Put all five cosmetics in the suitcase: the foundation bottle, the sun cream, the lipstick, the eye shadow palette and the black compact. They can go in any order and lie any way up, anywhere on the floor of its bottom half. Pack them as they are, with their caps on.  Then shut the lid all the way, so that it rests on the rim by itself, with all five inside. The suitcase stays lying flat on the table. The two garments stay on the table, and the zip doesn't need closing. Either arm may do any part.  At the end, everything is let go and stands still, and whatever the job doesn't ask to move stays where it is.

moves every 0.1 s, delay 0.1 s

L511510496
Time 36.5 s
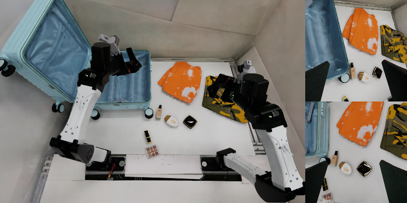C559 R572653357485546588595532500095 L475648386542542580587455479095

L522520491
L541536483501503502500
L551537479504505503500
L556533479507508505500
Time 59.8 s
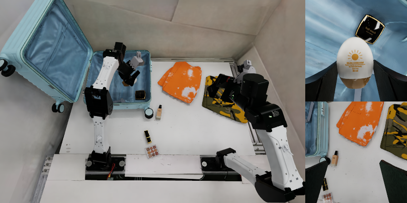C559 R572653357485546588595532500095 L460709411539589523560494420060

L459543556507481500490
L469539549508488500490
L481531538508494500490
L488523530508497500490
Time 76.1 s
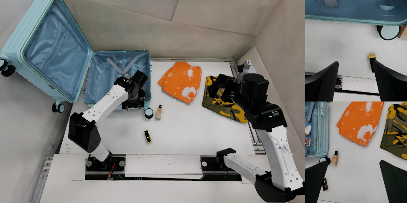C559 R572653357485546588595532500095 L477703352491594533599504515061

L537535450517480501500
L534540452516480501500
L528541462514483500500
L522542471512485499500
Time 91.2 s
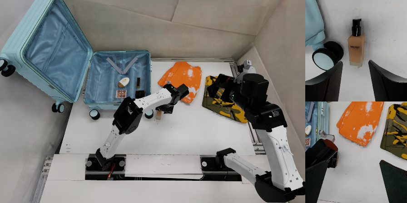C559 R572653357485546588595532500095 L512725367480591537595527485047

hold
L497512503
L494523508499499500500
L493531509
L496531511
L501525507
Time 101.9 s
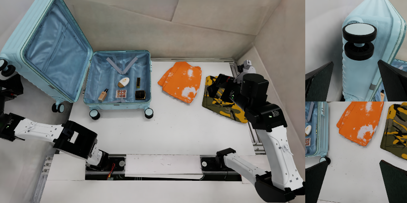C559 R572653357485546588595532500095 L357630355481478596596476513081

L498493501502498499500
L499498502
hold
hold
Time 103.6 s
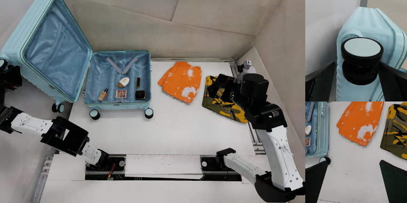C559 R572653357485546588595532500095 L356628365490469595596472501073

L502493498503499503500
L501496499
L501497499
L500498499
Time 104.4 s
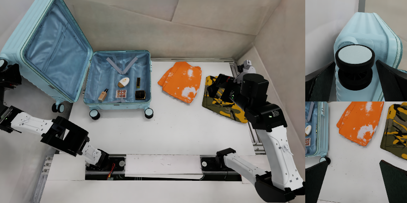C559 R572653357485546588595532500095 L357625365491466593597476501073

L500502500
L500502500
L500502500
L500502500
L500502500
L500502500
L500502500
L500502500
L500502500
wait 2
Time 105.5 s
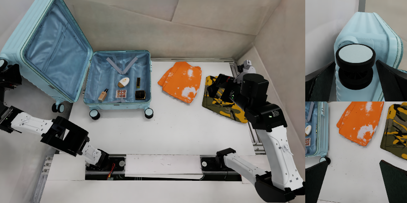C559 R572653357485546588595532500095 L357626365491466594597475501073

hold
hold
hold
L501499500500500500476
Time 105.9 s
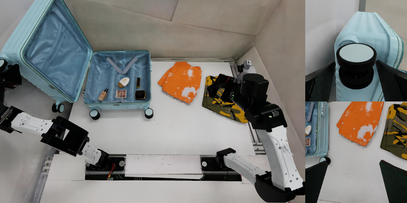C559 R572653357485546588595532500095 L357626365490466594597475501073

L501499500500500500476
L511495499500500503483
L519492498500500506500
L539486496501500512500
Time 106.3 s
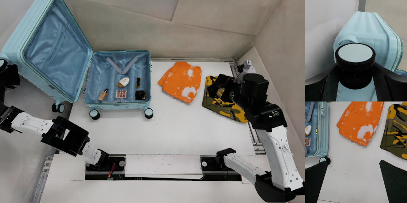C559 R572653357485546588595532500095 L357626364489466593596474501053

L557480495501501519500
L573478495501502525507
L582477496500503528500
L583482496500504529500
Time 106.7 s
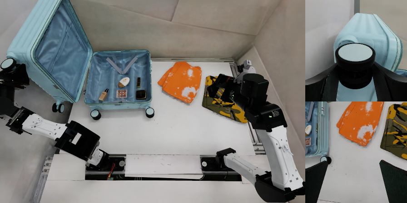C559 R572653357485546588595532500095 L374621363493463593599488502053

L580487496500503529500
L576493496500502529500
L574497495500500529500
L570502496501499528500
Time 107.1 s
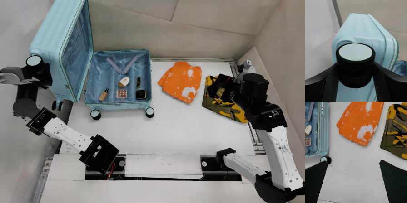C559 R572653357485546588595532500095 L399619362507463593599512498054

L565505496501498527500
L557508497501496526500
L551510497501495525500
L544512498502494524500
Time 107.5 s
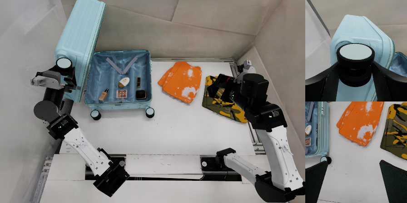C559 R572653357485546588595532500095 L422622361518465592594532494054

L541513498502494524500
L535514498502494523500
L531513499502493521500
L527513499503493520500
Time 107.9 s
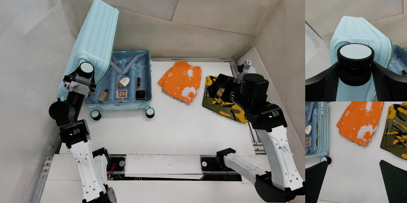C559 R572653357485546588595532500095 L437628361525469592587549492054

L525513499503492519500
L523514499504492519500
L522514499504491518500
L523516500504492518500
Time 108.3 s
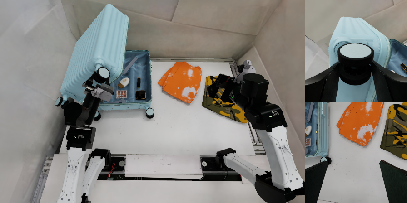C559 R572653357485546588595532500095 L450635361531475592577563491054

L524517500505491518500
L528522501506491519500
L532525503507491520500
L532527504507491520500
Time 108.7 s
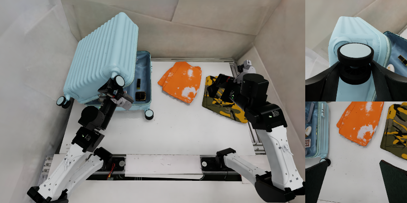C559 R572653357485546588595532500095 L464648360537484592561578489054

L532525506509491519500
L530527507509492518500
L530529507509493517500
L526529507509494515500
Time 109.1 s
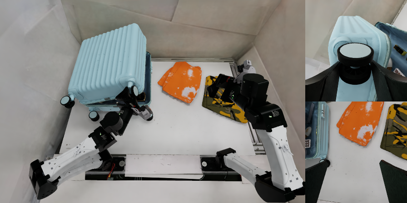C559 R572653357485546588595532500095 L477666361538495592537592490054

L525528506509495513500
L520522506509496509500
L515514506510496505500
L511505506510496501500
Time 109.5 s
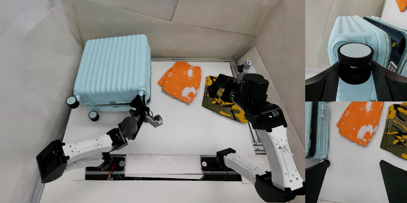C559 R572653357485546588595532500095 L485684362537505593513599489054

L509501505510497499500
L506495505509497497500
L505491505509497495500
L504487504509497494500
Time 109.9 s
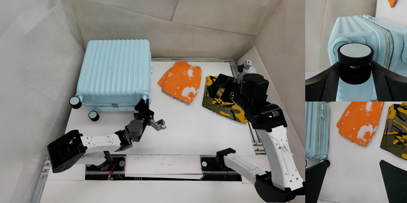C559 R572653357485546588595532500095 L487692363536507593504599491054

L505489504508498495500
L505489503507500495500
L505489502506501495500
L505489502505502496528
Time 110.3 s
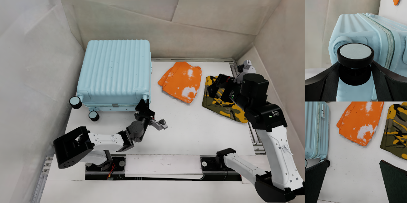C559 R572653357485546588595532500095 L487692363533504594505600494054

L505489502505502496528
L505490502504502496522
L505492502503502496500
L505494502502502497500
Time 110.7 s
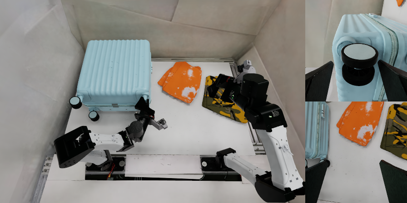C559 R572653357485546588595532500095 L487690363533501594507600497081

L504495501502502498500
L503496501
L502497501
L501499501
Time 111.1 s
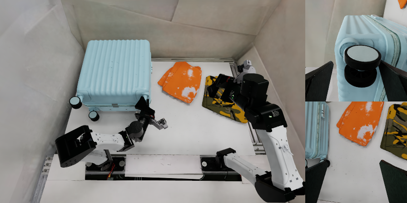C559 R572653357485546588595532500095 L488689364534498594508600499081

hold
hold
hold
hold
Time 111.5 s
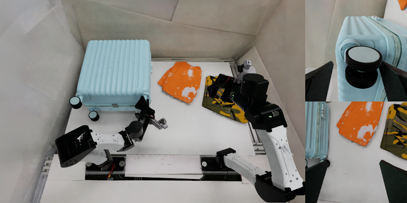C559 R572653357485546588595532500095 L488689364535498594509600499081

L498501489
L496502477
L491494459499499500508
L486486445499499500508
L482479451499496501512
L479483463499494504507
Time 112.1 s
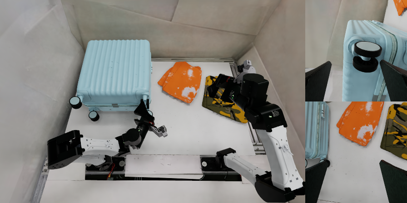C559 R572653357485546588595532500095 L489682349541493591516599500090

L482499483497492509505
L488507493498492511500
L493506498498494508500
L497503499499496505500
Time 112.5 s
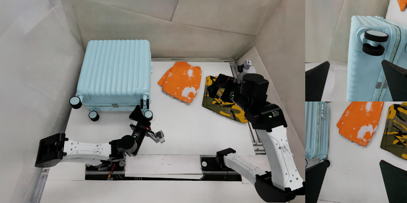C559 R572653357485546588595532500095 L484681345536496593512599499095

L499501498499498504500
L500500498499499503500
L501499498
L500498499
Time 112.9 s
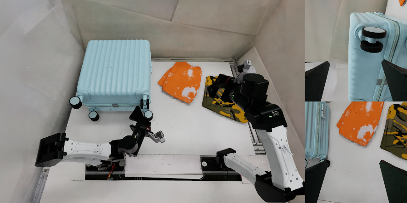C559 R572653357485546588595532500095 L484682345535499594508600499095

L499498500
hold
hold
hold
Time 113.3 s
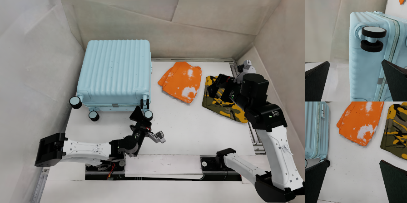C559 R572653357485546588595532500095 L484682345534499594507600499095

hold
hold
hold
hold
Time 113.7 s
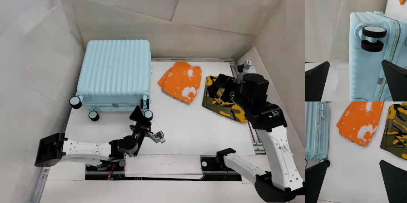C559 R572653357485546588595532500095 L484682345534499594507600499095

hold
hold
hold
hold
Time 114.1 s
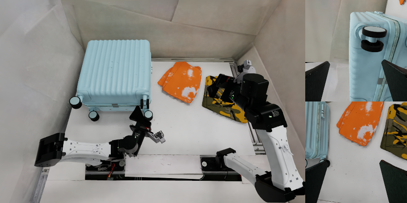C559 R572653357485546588595532500095 L484682345534499594507600499095

hold
hold
hold
hold
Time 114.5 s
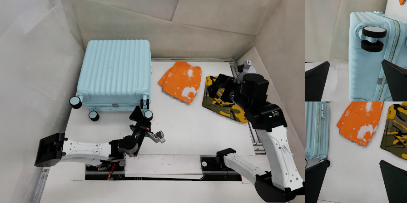C559 R572653357485546588595532500095 L484682345534499594508600498095

done
